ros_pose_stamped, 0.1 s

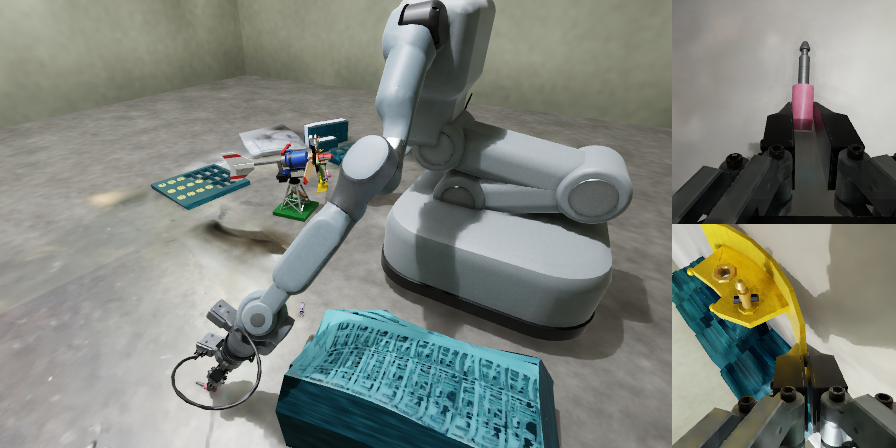R 384 -437 23, 38 -82 -42, 29 54 -79, 3. L 204 798 16, 46 22 -86, 18 -97 -15, 13. Camera -277 1069 770, 41 -73 -54, -87 -49 1
right_pose: {position: {x: 0.3842, y: -0.4370, z: 0.0235}, orientation: {x: 0.033, y: 0.843, z: -0.477, w: 0.246}}
right_gripper: {position: 0.0031}
left_pose: {position: {x: 0.2038, y: 0.7978, z: 0.0158}, orientation: {x: -0.962, y: -0.071, z: -0.244, w: 0.095}}
left_gripper: {position: 0.0130}

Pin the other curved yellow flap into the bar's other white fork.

right_pose: {position: {x: 0.3845, y: -0.4363, z: 0.0270}, orientation: {x: 0.034, y: 0.844, z: -0.476, w: 0.246}}
right_gripper: {position: 0.0000}
left_pose: {position: {x: 0.2034, y: 0.7972, z: 0.0197}, orientation: {x: -0.963, y: -0.073, z: -0.244, w: 0.094}}
left_gripper: {position: 0.0000}
